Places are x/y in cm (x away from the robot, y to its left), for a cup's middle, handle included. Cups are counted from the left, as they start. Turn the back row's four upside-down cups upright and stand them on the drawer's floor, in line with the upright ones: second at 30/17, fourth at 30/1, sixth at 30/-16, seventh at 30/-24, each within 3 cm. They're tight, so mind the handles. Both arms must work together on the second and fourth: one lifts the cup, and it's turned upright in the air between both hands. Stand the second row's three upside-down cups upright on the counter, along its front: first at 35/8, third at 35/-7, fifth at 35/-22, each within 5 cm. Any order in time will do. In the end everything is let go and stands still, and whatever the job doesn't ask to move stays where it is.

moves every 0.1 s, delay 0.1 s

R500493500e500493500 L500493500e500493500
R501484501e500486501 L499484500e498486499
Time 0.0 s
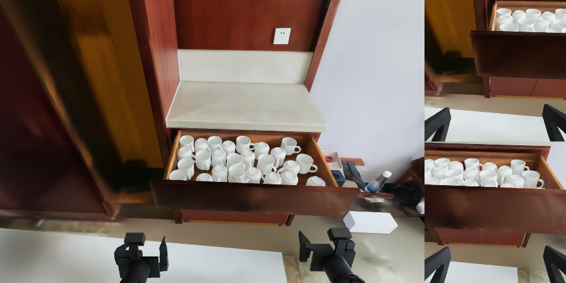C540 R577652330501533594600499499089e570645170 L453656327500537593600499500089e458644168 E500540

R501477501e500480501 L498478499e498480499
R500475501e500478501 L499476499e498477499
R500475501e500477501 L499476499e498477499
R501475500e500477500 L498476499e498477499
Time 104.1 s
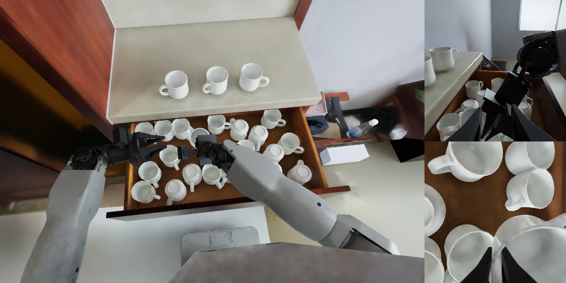C566 R487687327461582541493453588009e591644235 L466642313597500526526500403028e415635190 E494566

hold
hold
hold
hold
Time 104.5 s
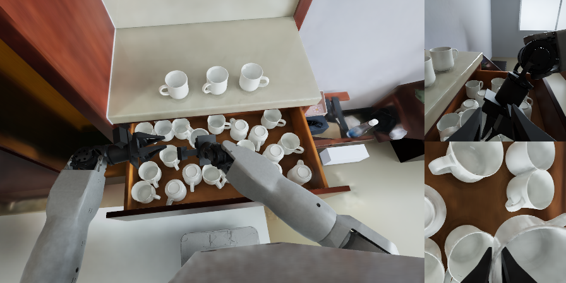C566 R486687326461582542493452587009e591645234 L466642313597500526526500403028e415635190 E494566

hold
R500506508499501501491
R500512516497503502491
R498516520496504502491
R497518520495504501491
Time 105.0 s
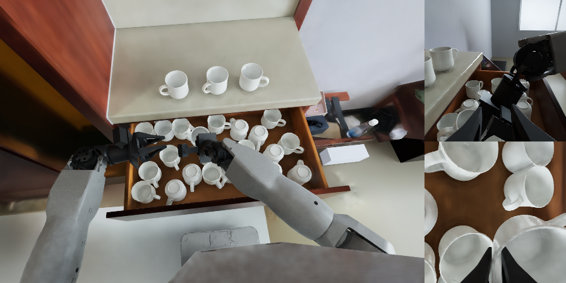C566 R487690330462582542495453588009e588645235 L466642313597500526526500403028e415635190 E494566

R495517519495504501491
R495515519496504502491e477502506
R496515519496503502491e478501507
R495517516494503502491
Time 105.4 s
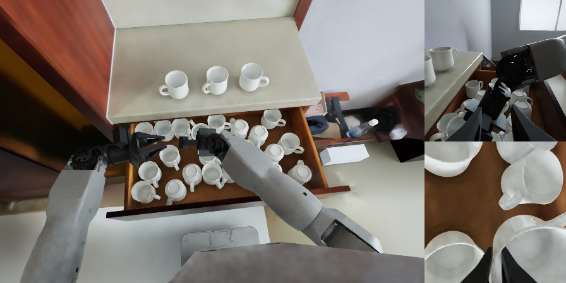C566 R487697338463584539501459591009e581645238 L466642313597500526526500403028e415635190 E494566

R495519514494501501491
R494517515494499501491
R495514516496497500491
R496512515496496499491
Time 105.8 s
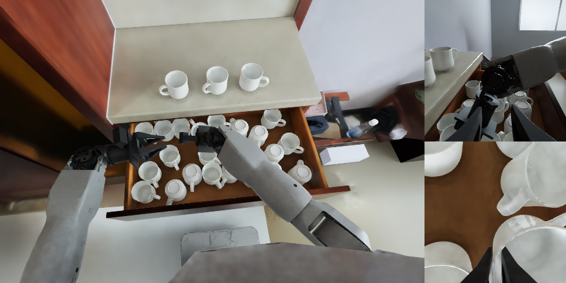C566 R485705343463587533502465594009e575645242 L466642313597500526526500403028e415635190 E494566

R496511513497495499491
R496510511497494498491
R497509509498494498491
R497507508498495499491
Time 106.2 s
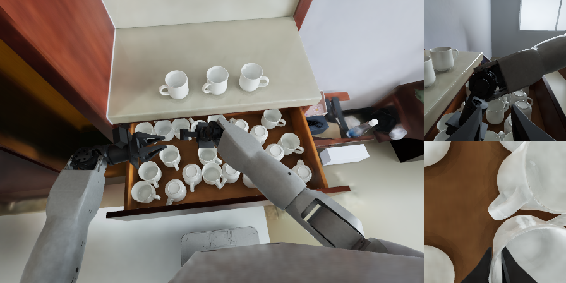C566 R485710347463589527495469595009e572643249 L466642313597500526526500403028e415635190 E494566

R498503506499498500514
R499500503499500500505
hold
R500502497
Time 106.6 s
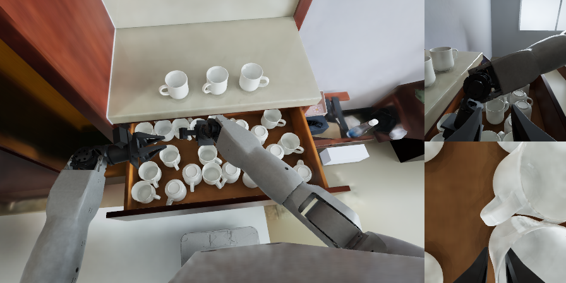C566 R483710350463589527492468595016e571642252 L466642313597500526526500403028e415635190 E494566

R502504496
R502504496
R502503497
R502500503502499500506
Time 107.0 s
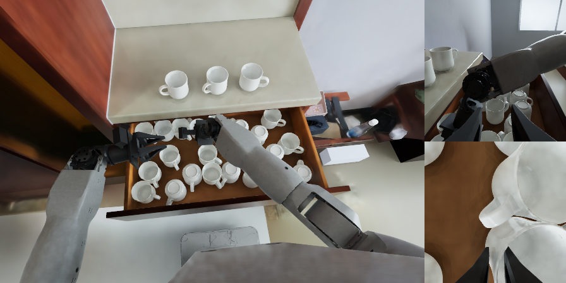C566 R483710350462589526492469595015e571642252 L466642313597500526526500403028e415635190 E494566

R502497508505499500506
R502495510507499500506
R503496509506499499500
R502496509506498499500
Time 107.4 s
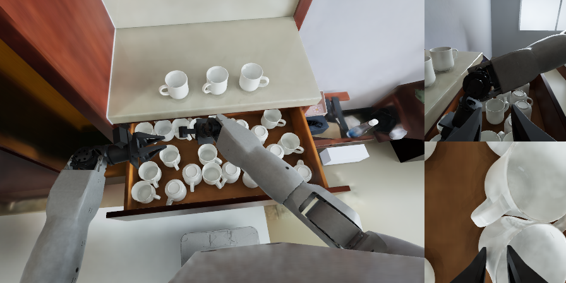C566 R483708352461587530492465593020e571642252 L466642313597500526526500403028e415635190 E494566

R502497509506499500500
R502497508505499500500
R502498505
R503492499500500499500
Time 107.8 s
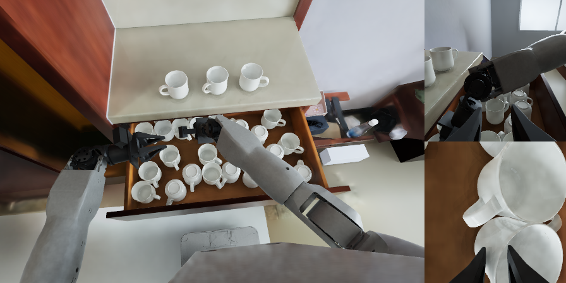C566 R483708353461586533490460591021e572642252 L466642313597500526526500403028e415635190 E494566

R504485495
R504476490
R504472487
R506471478501500499505
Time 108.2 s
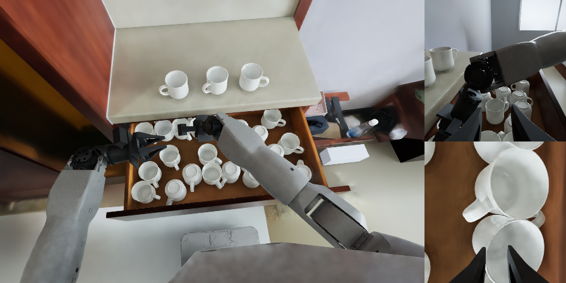C566 R483699351461586534490460591021e576642252 L466642313597500526526500403028e415635190 E494566

R507469474501499498505
R517465473503490494522
R517477485503490494519
R527473490506486491512
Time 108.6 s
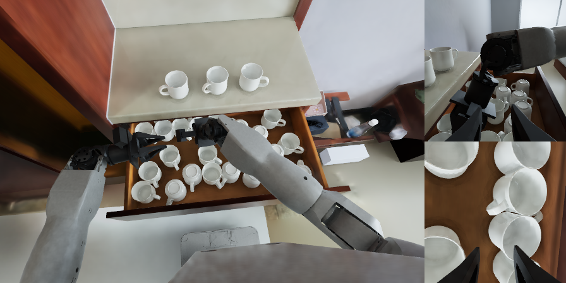C566 R485687340461587531481460590037e585642249 L466642313597500526526500403028e415635190 E494566

R535473498508479486519
R539471498509470483519
R545479513511471482528
R547484518511472482519
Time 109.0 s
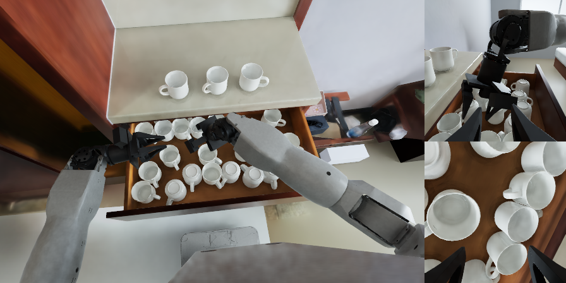C566 R495679335467591526447459574064e600635257 L466642313597500526526500403028e415635190 E494566

R544487518510471482522
R541489515510470483513
R540491518510471483507
R540492520510471483500
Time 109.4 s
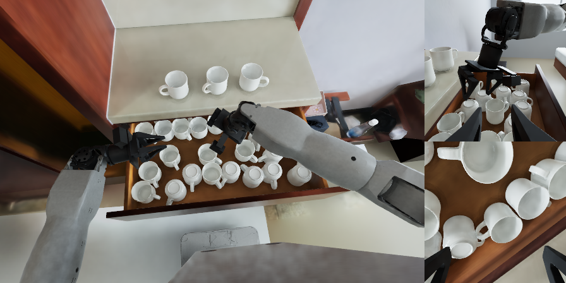C566 R511675340478594527414468539088e614624267 L466642313597500526526500403028e415635190 E494566

R540497522510471483500
R540501524510472483500
R538516526508474483500
R534528528507476484500
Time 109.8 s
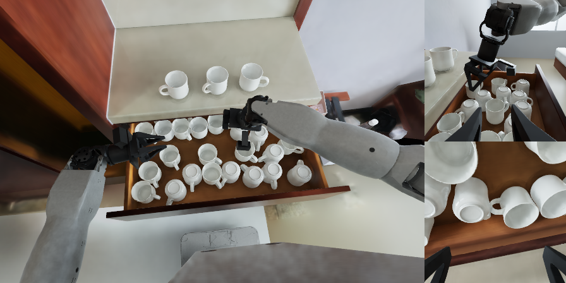C566 R525676347487594532401487496088e624615273 L466642313597500526526500403028e415635190 E494566

R520534523505486490500
R506533516502494496500
R497527508
R494521503
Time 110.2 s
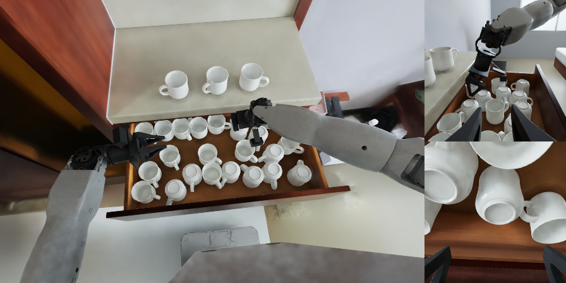C566 R533688355493593535402501479088e624612276 L466642313597500526526500403028e415635190 E494566

R496514503
R498512503
R500507502
R499503500
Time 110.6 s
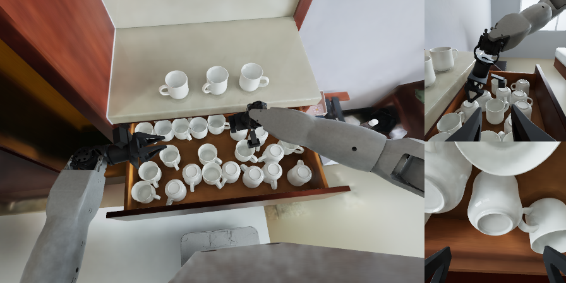C566 R532693356492593535402500478088e621614276 L466642313597500526526500403028e415635190 E494566

R499502499
hold
R499502499
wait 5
R500509500500501500500
R500518500499502500500
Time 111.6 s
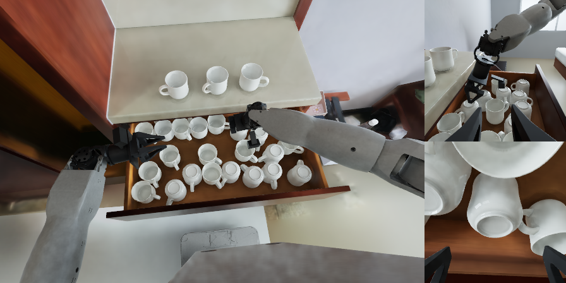C566 R532694356492593535402500478088e621614276 L466642313597500526526500403028e415635190 E494566

R500524501
R499523502
R499518506
R499515507
